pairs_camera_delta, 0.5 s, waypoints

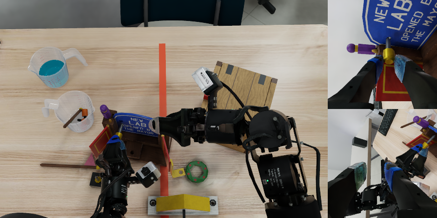R -14 27 623, -91 -1 41, 41 -3 91, 22. L -108 71 806, -2 -84 54, 24 52 82, 15. Camera 865, 0 -43 -90

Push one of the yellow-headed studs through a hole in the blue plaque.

R: position x=+0 y=+0 z=+0 grip=+1 | L: position x=-3 y=-6 z=+5 rotation rx=+0.0 ry=+0.0 rz=+0.3 grip=-15
